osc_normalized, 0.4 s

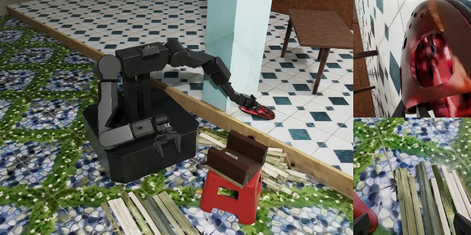R 569 -84 403, 82 -11 -57, -13 -99 0, 82. L 233 816 200, 26 86 -44, -7 -44 -90, 10. Base. Camera 1602 -649 1412, -71 41 -56, 50 87 0

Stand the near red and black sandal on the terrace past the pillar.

[0.000, 0.000, 0.000, 0.000, 0.000, 0.000, -0.67, -0.008, 0.008, -0.038, 0.007, 0.018, -0.005, 1.00, 0.000, 0.000, 0.000]
